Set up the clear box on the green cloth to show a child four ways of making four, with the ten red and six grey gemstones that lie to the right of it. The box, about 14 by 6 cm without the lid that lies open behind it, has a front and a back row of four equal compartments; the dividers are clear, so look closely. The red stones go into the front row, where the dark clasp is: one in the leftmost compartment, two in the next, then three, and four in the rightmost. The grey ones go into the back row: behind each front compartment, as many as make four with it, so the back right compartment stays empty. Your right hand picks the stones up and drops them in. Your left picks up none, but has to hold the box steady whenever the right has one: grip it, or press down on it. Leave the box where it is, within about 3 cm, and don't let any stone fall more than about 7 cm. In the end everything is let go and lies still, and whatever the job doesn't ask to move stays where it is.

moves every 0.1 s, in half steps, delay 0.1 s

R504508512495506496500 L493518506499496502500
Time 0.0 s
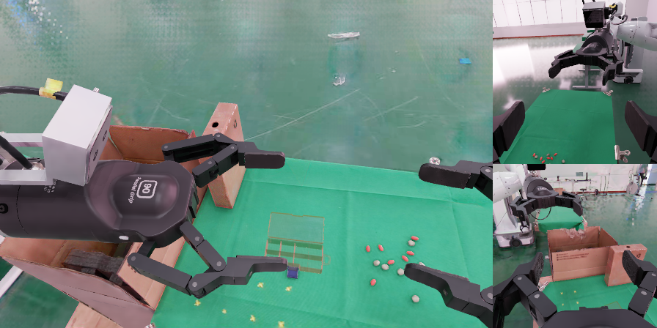C548 R520565285410513542543500590097e609561192 L505559286599510493492508401098e386561245

R505516524488510493500 L485536511499494504500
R511532532482514491460 L480556518497490507460
R511542537479516487460 L479564524496488509460
R510534528485512490460 L485552520497492507460e484492485
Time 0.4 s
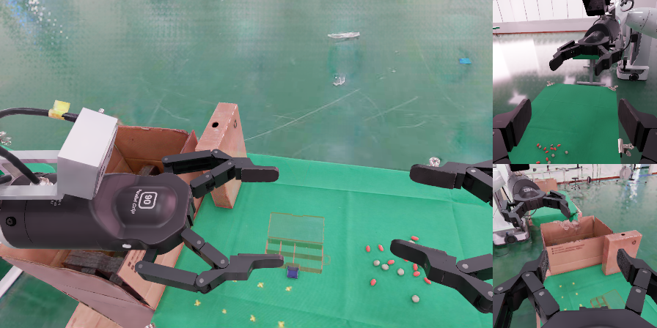C548 R522571291416524548551509585066e611559192 L502568289599514499498507400068e384562242

R509536525485508490460 L487550523497492507460e487492488
R510550530476508490467 L484558530497488507460
R507538525482506491481 L488552525498490506465
R506538522480506490494 L488554523495492507480
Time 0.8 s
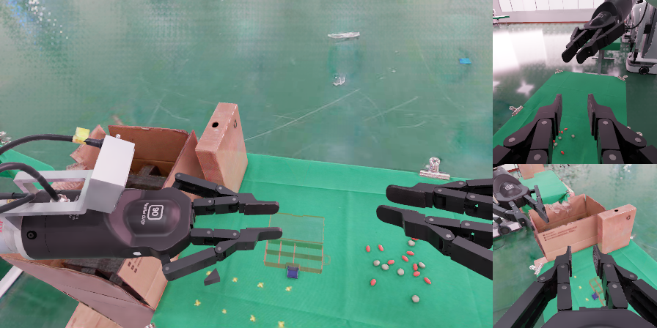C548 R524580297421538548557518580023e612554196 L499580295598519506505505400011e383562239

R507546525477508488500 L489558528495490507493
R506538517482506491500 L491552522498492506500
R507536516482506491500 L494552521497492507500
R506542517477508488500 L493560527497490507500
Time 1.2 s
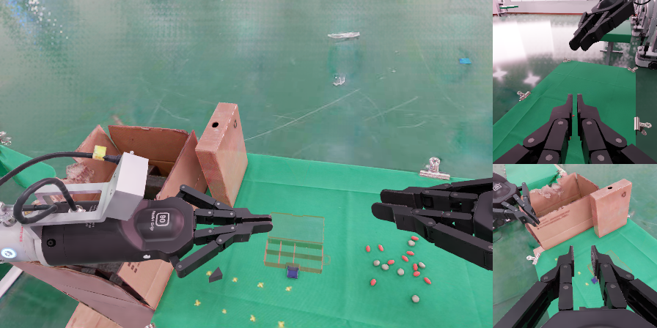C548 R526588301427550546563527573023e611550203 L496591301596524512511504401005e383564237

R504534512481506488500 L494552521498492506500
R504534512483506489500 L494554521495490507500
R506540513479510487500 L493560527495488507500
R504532510483508489500 L494552521496492505500
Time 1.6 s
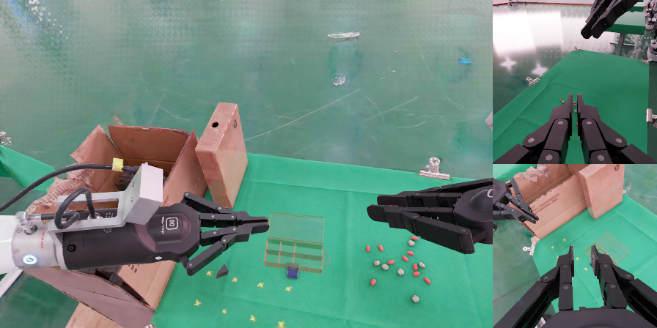C548 R527595303433561542570532564023e610547210 L495601306594528518518502402005e384566236

R504530510484508487500 L495552522498492506500
R506538511478512485500 L495560528497490507500
R503530510484508487500 L496552520497492507500
R503528508486508488500 L496550520498492506500
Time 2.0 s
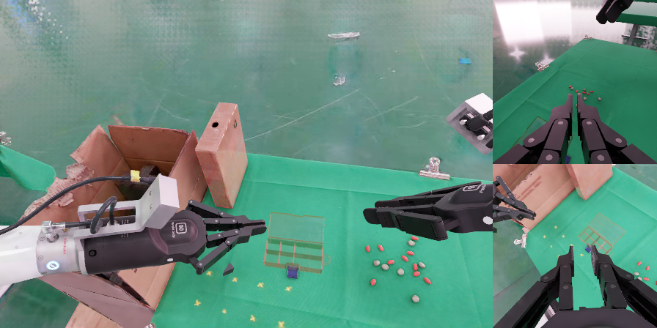C548 R528602305443573538578533554023e606541220 L493613311591533524525502403005e386569235

R507536509483514484500 L496560526497490507500
R503528508486510486500 L496554520495492507500
R503528508486510486500e482464534 L498550521496492505500
R507534509483516482500e477458540 L496560526497490507500
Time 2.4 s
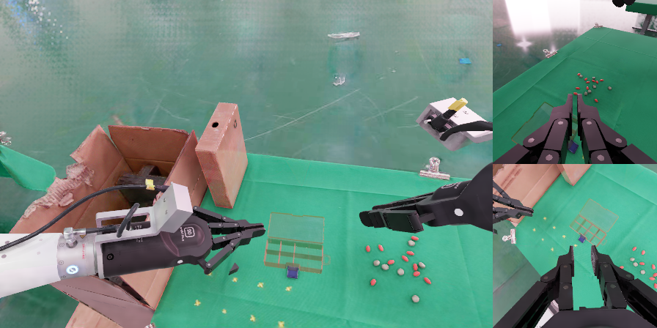C548 R529609307455583533586530541023e602536228 L492624317588538529531501405005e388572235

R504526510489512485500 L498552521498492506500
R503528508491512485500 L498552521498492506500
R508536507488518482500 L498562525497490507500
R502528505491512485500 L501552520498492506500
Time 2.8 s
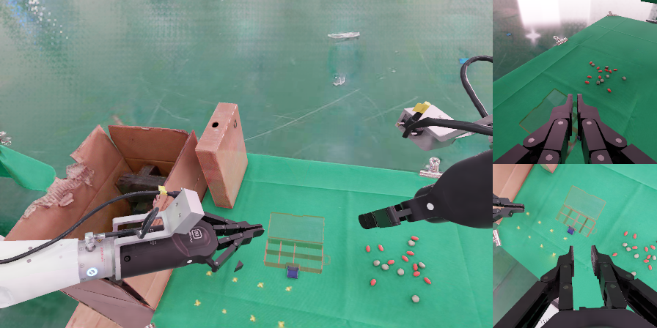C548 R530614309467589531592525529023e597531234 L491634322584542534537501407005e391574236

R501530507493512484500e471472529 L501552518498492506500
R510540508492520482500e462470534 L499562523497490507500
R501530509495514485500 L500554517496492505500
R501534507497514486500 L504550517496492505500
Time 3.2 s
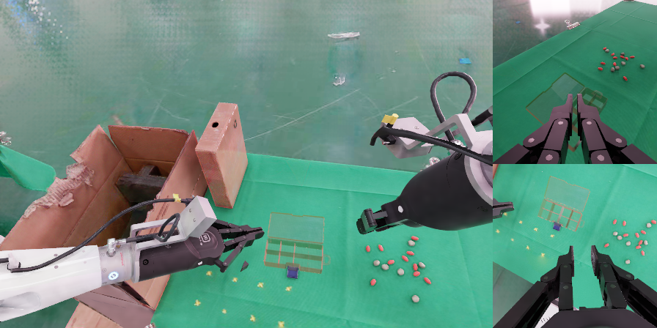C548 R531621310479593529597516518023e589527241 L490645326580547538542501409005e395578236

R506540507498518484500 L504550521498490506500
R505540504497514486500e459486527 L506548517498492506500
R501522503497506492500e477480514 L504530506
R502516501498506495500 L507524505499496502500
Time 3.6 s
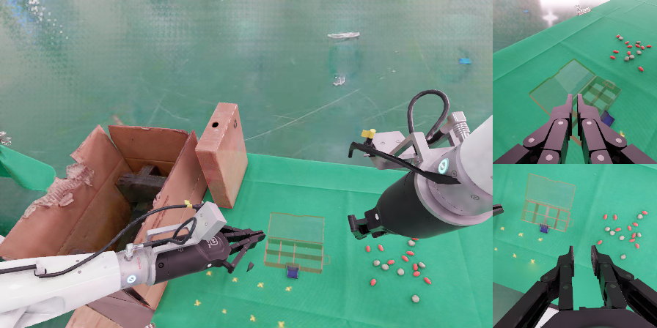C548 R532628311491595529599508507023e582526246 L490654329576550541547501412005e398581236

R498520499496508494500 L506524507501496503500
R499522497496508494500 L506528500499496504500
R501518496498506495500 L504524500
R506516496498504495500 L504518501499498502500
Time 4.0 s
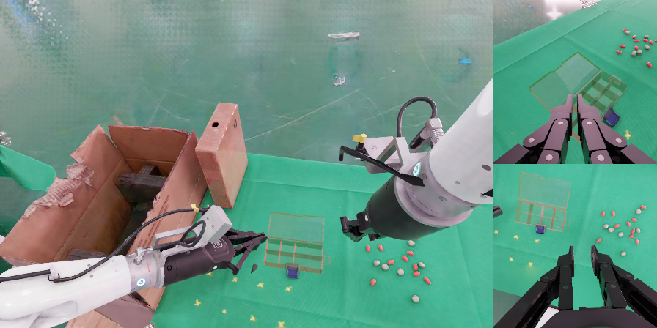C548 R532632311495596527600504501023e578525249 L491659330574552543549502413005e400582236

R503514497497506497500e484486508 L506516502
R503512499497506497500e484484508 L506514502499498502500
R497510501497504497500 L506514502
R498510499 L506512502499498502500
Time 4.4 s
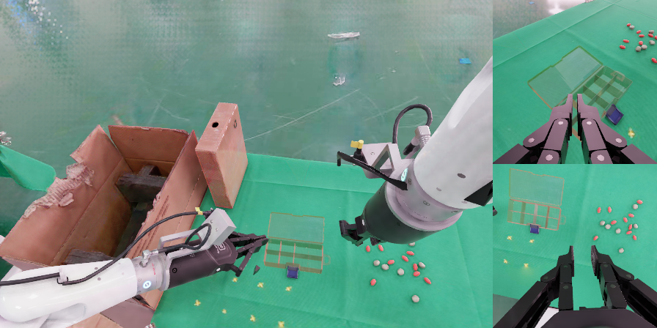C548 R532634311499597525600502497023e575524250 L491662331573553544551502414005e402583236

R499508497 L504506501
R503504497
hold
hold
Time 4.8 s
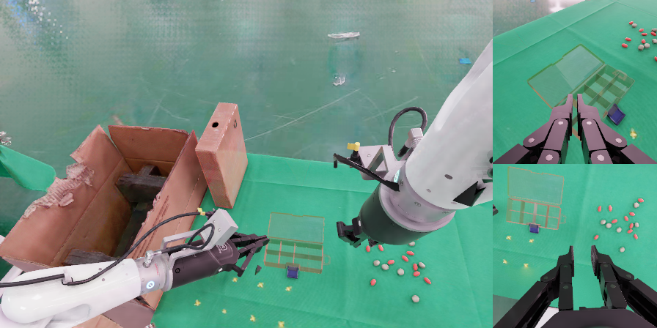C548 R532635310499597525600501497023e574525251 L491663331572554544551502414005e403584236

L503508499
L502514501500498500500
L504512501
L503512503
L502514501501498498500
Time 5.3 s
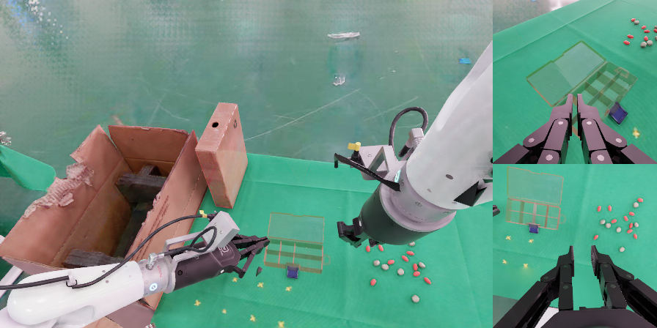C548 R532635310499597525600501497023e574525251 L491666331571554545552502415005e404585236

L504510501501496498500
L504514500
L502516501
L502512501
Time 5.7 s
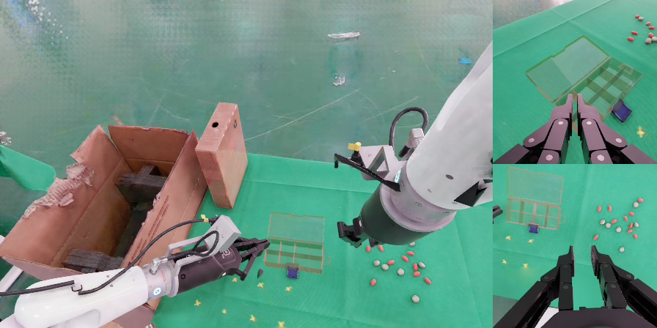C548 R532635310499597525600501497023e574525251 L491670331571554546554502416005e406586235

L506508502501498498500
L504510501500496500500
L502514501
L501516498
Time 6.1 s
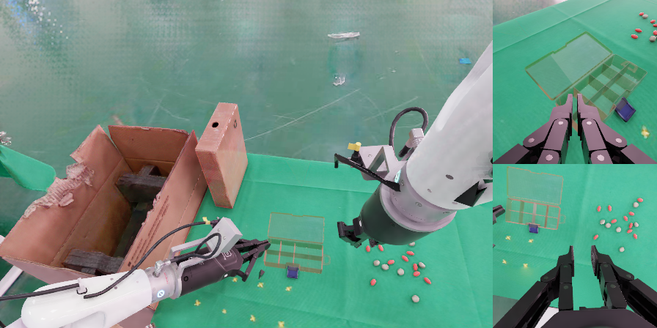C548 R532635310499597525600501497023e574525251 L491673332570554547555503416005e408587235

L503514499499498497500
L506504502
L504504501
L502506501
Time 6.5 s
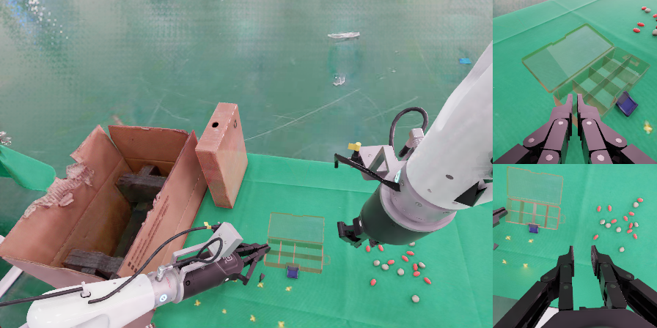C548 R532635310499597525600501497023e574525251 L491675332570553548556502417005e410588235

L500506500
L502504501
L501502503
L502500501
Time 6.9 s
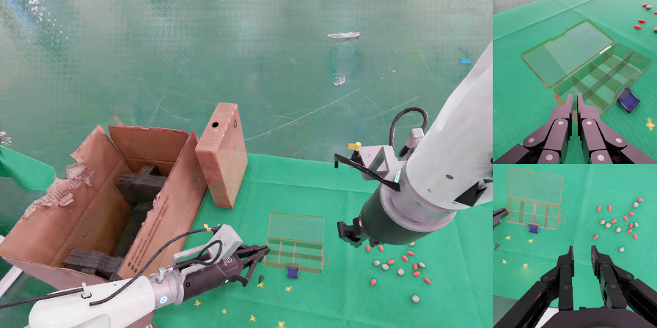C548 R532635310499597525600501497023e574525251 L491676332570553548556502417005e411589236

L503502499
L501504498
L501506498
L499508497
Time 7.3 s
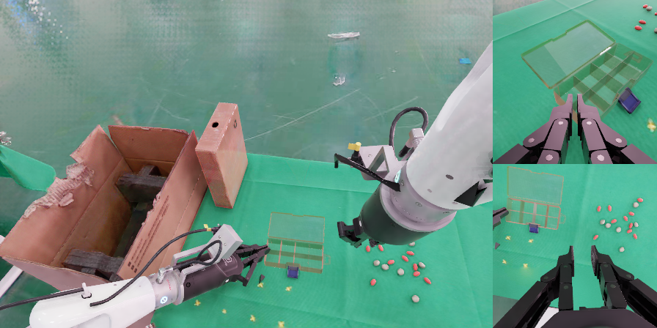C548 R532635310499597525600501497023e574525251 L491676332570553548556502417005e412589236

L500500500
hold
hold
L496502500
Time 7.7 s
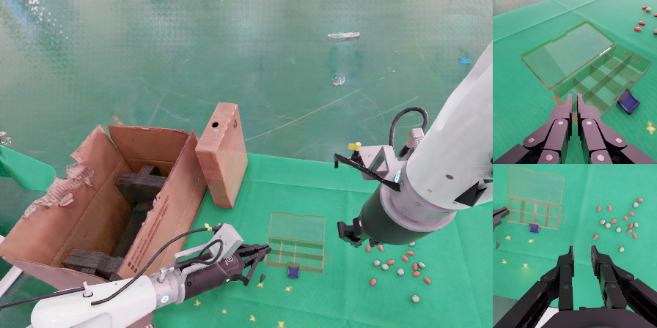C548 R532635310499597525600501497023e574525251 L491676332570553548556501417005e413589237

L496508499
L494514498
L496512499
L497512497
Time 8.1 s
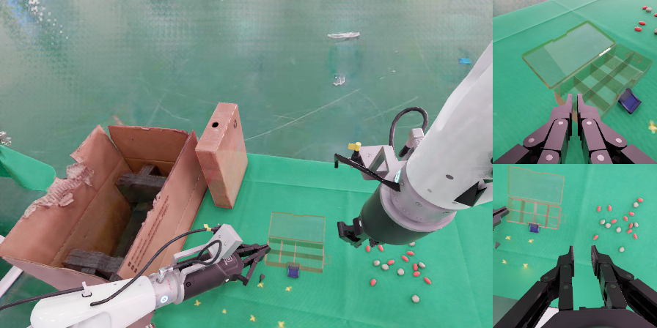C548 R532635310499597525600501497023e574525251 L491676332571552548556502417005e413589237

L496512494
L496512494
L496512494
L496512494
L496512494
L496512494
L496512494
R511526511503502499500 L496512494
R521552522507502499500 L496512494
R518548514 L496512494
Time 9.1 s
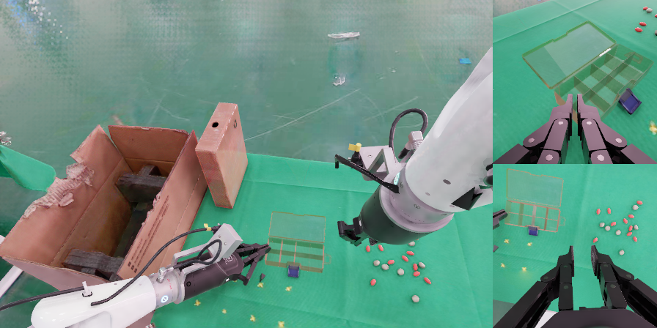C548 R535641313500596527600501496023e575529250 L491676332571552548556502417005e413589237

R517546518506502500507 L496512494
R518554525508502501507 L496512494
R527562519507500499505 L496512494
R523558524507500499500 L496512494
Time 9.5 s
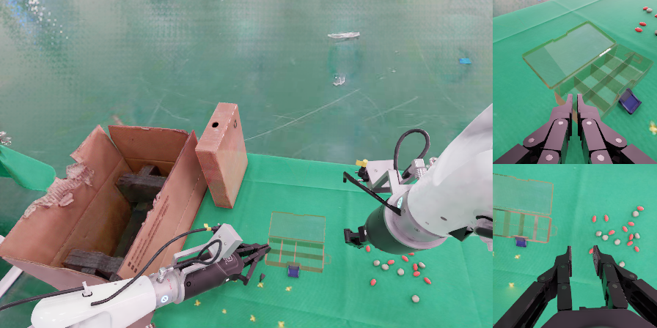C548 R539652318501594533600501496029e578537248 L491676332571552548556502417005e413589237

R524562525509502499500 L496512494
R523560522508502501500 L496512494
R524560521506502500492 L496512494
R523558524507502499492 L496512494
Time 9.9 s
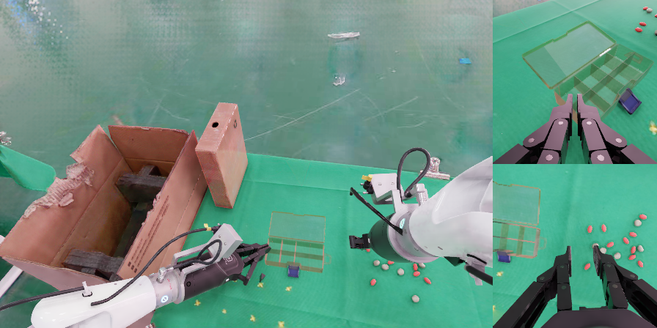C548 R544664323501592538600501494025e578546245 L491676332571552548556502417005e413589237

R518556520507500499494e496554483 L496512494
R508536512e497540486 L496512494
R506528511504502501500 L496512494
R507528514 L496512494
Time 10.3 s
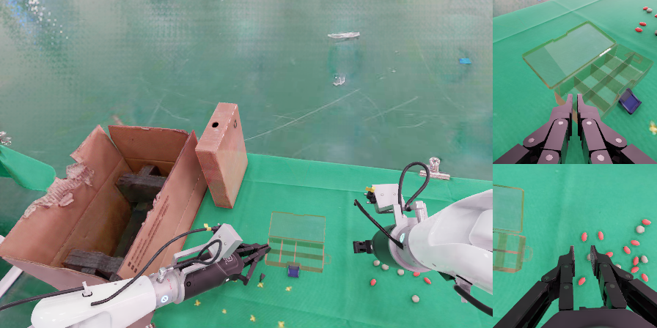C548 R547672326502591541600501494021e578554243 L491676332571552548556502417005e413589237

R507530509504500501500 L496512494
R503522510 L496512494
R504520506503502499500 L496512494
R505516504 L496512494
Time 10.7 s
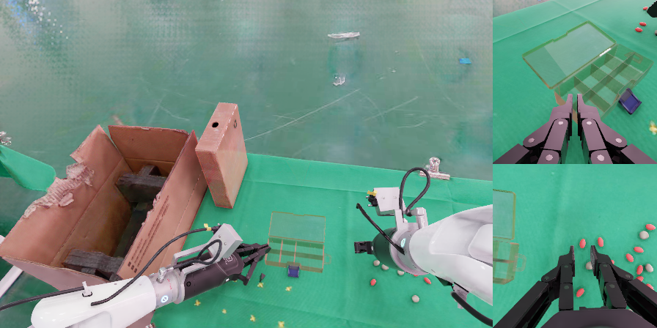C548 R548677328502590543600501493021e577557242 L491676332571552548556502417005e413589237

R499516504 L496512494
R502514505 L496512494
R499516502502500501500 L496512494
R497514501e499516491 L496512494
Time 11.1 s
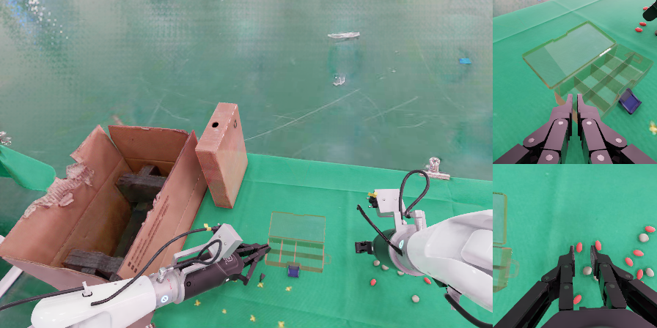C548 R548679329502590544600501493021e576559241 L491676332571552548556502417005e413589237

R503508499 L496512494
L496512494
L496512494
L496512494
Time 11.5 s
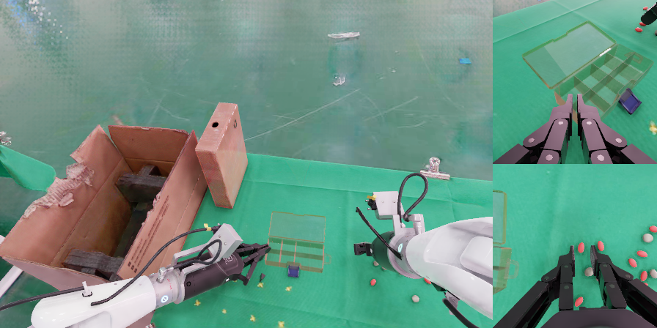C548 R548680329502590544600501493021e575560241 L491676332571552548556502417005e413589237

L496512494
L496512494
L496512494
L496512494
R501514507 L496512494
R501530513 L496512494
R493528512 L496512494
R489520511 L496512494
R493512508 L496512494
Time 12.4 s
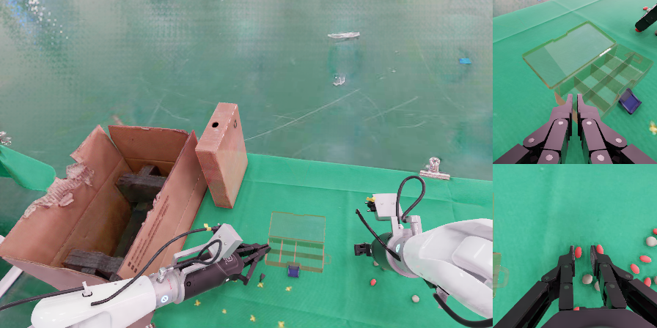C548 R550685331503590544600500493021e572562241 L491676332571552548556502417005e413589237

R491508505 L496512494
R492504503501500503480 L496512494
R493500501501500503480 L496512494
R496500500500500500490 L496512494
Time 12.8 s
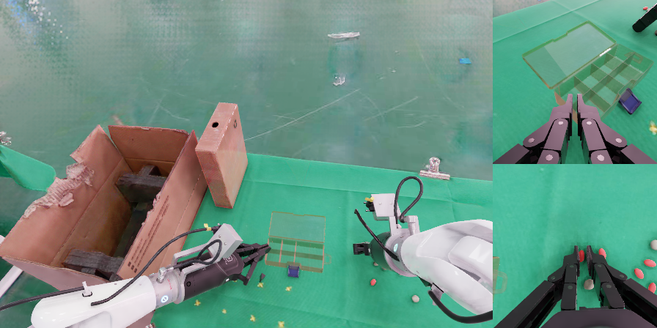C548 R549686332502590545600501493009e570563241 L491676332571552548556502417005e413589237

R496500500500500500493 L496512494
R496500500500500500493 L496512494
R498500499500500500493 L496512494
R489482500 L496512494
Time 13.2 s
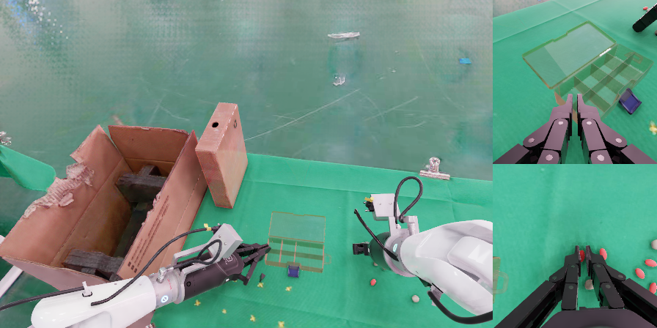C548 R549686332502590544600501492009e571562242 L491676332571552548556502417005e413589237

R481464499 L496512494
R478466502 L496512494
R483482500 L496512494
R483490500 L496512494
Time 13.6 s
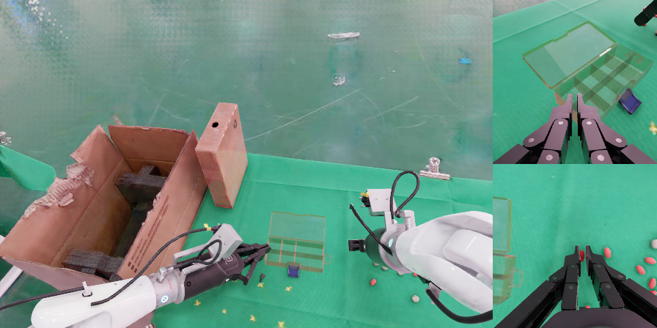C548 R546681332503590544600501492009e571561242 L491676333571552548556502417005e413589237

R482490501 L496512494
R483492500 L496512494
R483492500 L496512494
R482492501 L496512494
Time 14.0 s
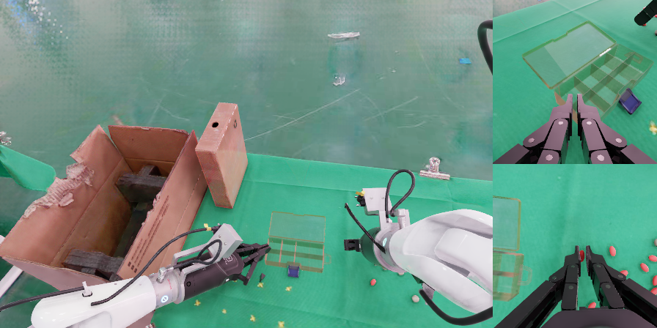C548 R543679332502590544600501492009e570560243 L491676333571552548556502417005e413589237

R487492501 L496512494
R493496501 L496512494
R496498500 L496512494
L496512494
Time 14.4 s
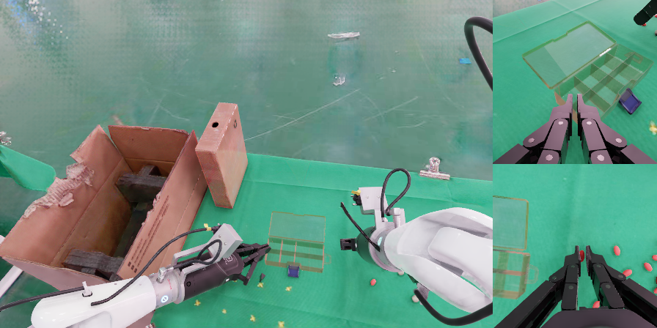C548 R542679332502590544600501493009e570560243 L491676333571552548556502417005e413589237

L496512494
L496512494
L496512494
L496512494
L496512494
L496512494
L496512494
R479492498504490501493 L496512494
R460486497507482503493 L496512494
R445488497511478504493 L496512494
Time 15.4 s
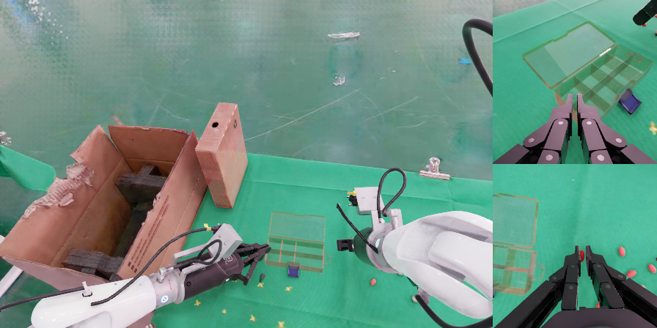C548 R535676332497588548600503502009e572560242 L491676333571552548556502417005e413589237

R436492493514474503493 L496512494
R447496494512478503493 L496512494
R447496494509480504493 L496512494
R439496495511476504493 L496512494
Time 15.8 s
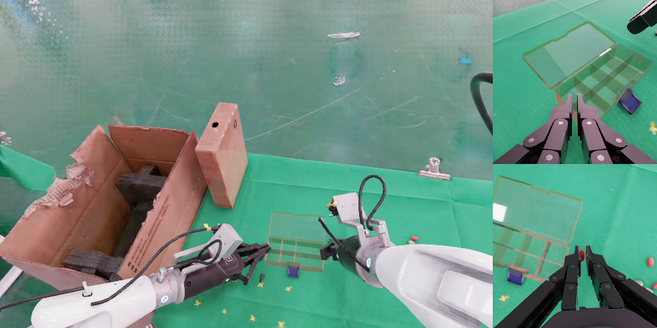C548 R523675331486583554598504519009e575564238 L491676333571552548556502417005e413589237

R444498495511478504493e507526477 L496512494
R447500494509480504493e505530476 L496512494
R437498496511478504493 L496512494
R443496496511480504493 L496512494
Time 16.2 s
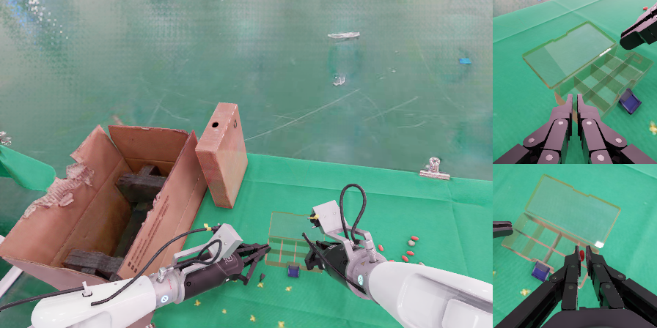C548 R512675330476579557594504533009e576568235 L491676333571552548556502417005e413589237

R444500495511478504493 L496512494
R438506494514476503493 L496512494
R447506494509480504493 L496512494
R448506494507482503493 L496512494
